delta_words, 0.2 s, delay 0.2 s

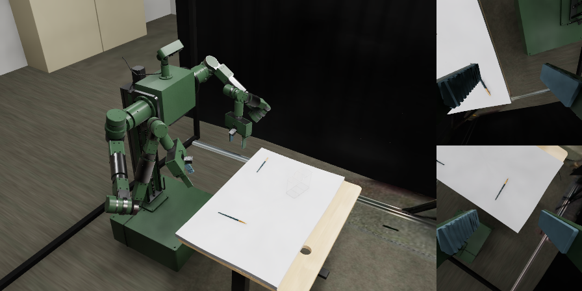R -117 1001 1232, 43 90 0, 0 -1 -100, 86. L 103 1141 1696, 0 100 0, -67 0 74, 86. Base. Head 0 50. Camera 1280, 0 56 83, 100 0 0

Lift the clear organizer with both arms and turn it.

R right 0 close 1 L right 0 tipaway 0 open 1 B519494500 E500500
